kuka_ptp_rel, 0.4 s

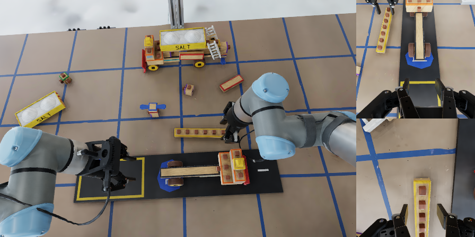R joints 93 -75 123 -141 -76 -263, 474 -153 37, 2 24 -97, -100 6 0, 56. L joints -84 -73 -138 -61 62 95, 330 142 142, 1 -48 -88, -100 -1 0, 54. Camera 197 -27 807, 40 4 -92, -3 -100 -6

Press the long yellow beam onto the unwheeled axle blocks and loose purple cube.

R: PTP_REL {A1 0.00, A2 0.64, A3 0.21, A4 -0.84, A5 0.00, A6 0.00}
R: GRIP(55.4)
L: GRIP(53.8)
